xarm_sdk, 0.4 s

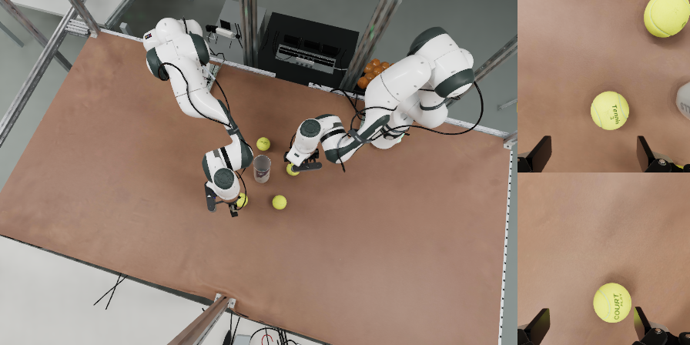R 571 -80 142, 2 0 -100, -87 -49 -2, 89. L 300 153 146, 0 3 -100, 39 -92 -2, 89. Camera 779 107 1433, -28 -9 -96, -30 95 0
right.set_servo_cartesian([570.9, -79.6, 142.2, -178.8, -0.5, -60.7])
right.set_gripper_position(843)
left.set_servo_cartesian([299.8, 152.8, 146.5, -178.6, -0.5, 22.9])
left.set_gripper_position(847)

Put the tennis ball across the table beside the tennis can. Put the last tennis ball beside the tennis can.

right.set_servo_cartesian([566.5, -75.4, 150.2, -180.3, 0.0, -58.7])
right.set_gripper_position(847)
left.set_servo_cartesian([288.6, 165.4, 150.9, -178.0, 0.5, 22.3])
left.set_gripper_position(850)
